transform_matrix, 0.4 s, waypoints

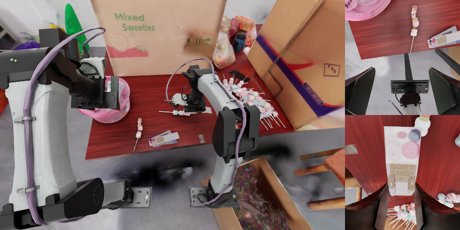R 395 -149 119, 9 2 -100, 99 8 9, 37. L 274 230 314, 47 -1 -88, -2 -100 0, 87. Camera 0 0 700, 52 -2 -85, -1 -100 1
right matrix: -0.077 0.993 0.088 0.395 0.997 0.076 0.017 -0.149 0.010 0.089 -0.996 0.119; gripper: 0.037
left matrix: 0.881 -0.018 0.474 0.274 -0.015 -1.000 -0.011 0.230 0.474 0.003 -0.881 0.314; gripper: 0.087

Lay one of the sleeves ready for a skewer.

right matrix: -0.007 0.988 0.155 0.469 1.000 0.009 -0.014 -0.235 -0.015 0.155 -0.988 0.111; gripper: 0.034
